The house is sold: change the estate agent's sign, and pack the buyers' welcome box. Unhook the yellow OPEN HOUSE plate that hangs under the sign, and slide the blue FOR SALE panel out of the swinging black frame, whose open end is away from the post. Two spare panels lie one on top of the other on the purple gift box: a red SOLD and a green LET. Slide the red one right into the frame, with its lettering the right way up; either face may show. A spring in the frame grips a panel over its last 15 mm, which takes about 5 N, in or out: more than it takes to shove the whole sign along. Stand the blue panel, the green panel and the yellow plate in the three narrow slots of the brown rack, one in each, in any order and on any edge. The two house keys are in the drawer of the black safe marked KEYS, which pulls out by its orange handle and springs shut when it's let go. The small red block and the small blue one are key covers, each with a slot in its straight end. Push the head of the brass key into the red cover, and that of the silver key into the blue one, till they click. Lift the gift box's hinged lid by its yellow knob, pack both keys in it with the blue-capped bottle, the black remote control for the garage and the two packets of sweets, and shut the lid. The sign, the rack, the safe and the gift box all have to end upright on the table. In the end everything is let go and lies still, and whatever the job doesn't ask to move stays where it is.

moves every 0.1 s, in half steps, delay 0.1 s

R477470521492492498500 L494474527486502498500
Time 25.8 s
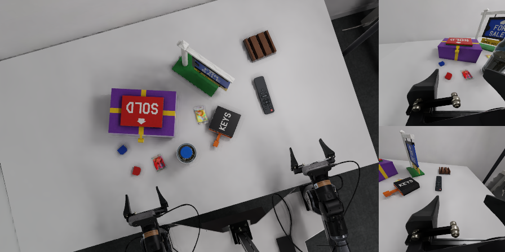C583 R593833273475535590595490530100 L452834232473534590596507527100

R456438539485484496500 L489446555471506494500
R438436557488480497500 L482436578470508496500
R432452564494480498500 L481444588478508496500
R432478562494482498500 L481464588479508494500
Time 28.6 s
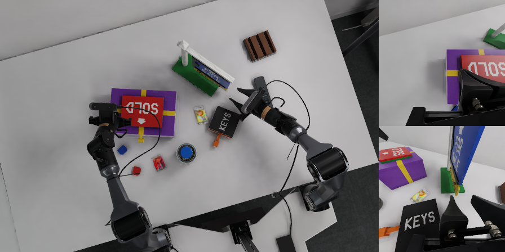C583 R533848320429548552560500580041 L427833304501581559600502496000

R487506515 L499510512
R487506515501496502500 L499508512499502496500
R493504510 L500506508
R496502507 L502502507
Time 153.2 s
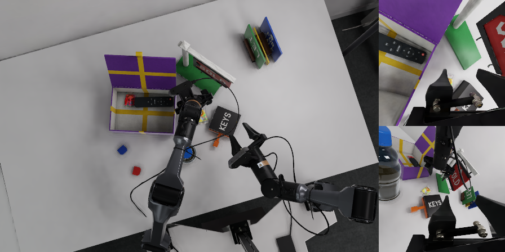C583 R533818284458539582561445558061 L499847314510593535590476537068

L511528445477508506500
L510520451479506507500
L508514457484504506500
L504506466488504505500
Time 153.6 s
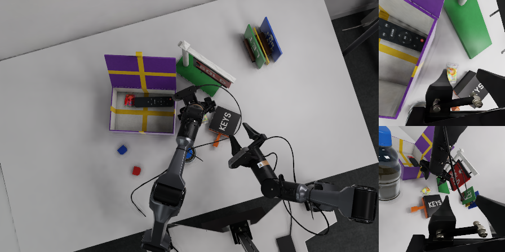C583 R533818284458539582561445558061 L501851308509596526592482535068

L500504471490502506500
L499500473491502504500
L499500475491502504500
L499500475491502504500
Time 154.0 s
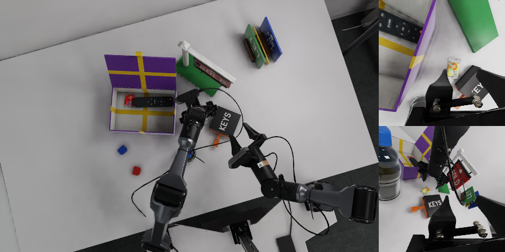C583 R533818284458539582561445558061 L502852303508597521593485534068

L500500477493502504500
L499498481495500505500
L498496487
L494494490
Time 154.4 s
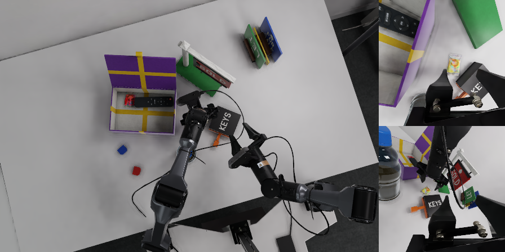C583 R533818284458539582561445558061 L504853301508598519593486533068

L494494492
L491494493
L491494493
L493496494
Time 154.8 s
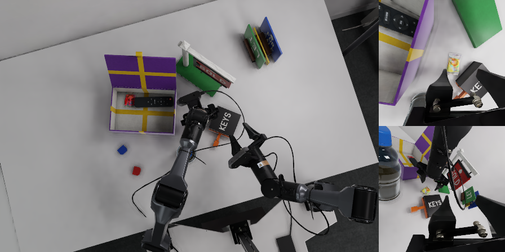C583 R533818284458539582561445558061 L503853301508598518593486534068

L495498496
hold
hold
hold
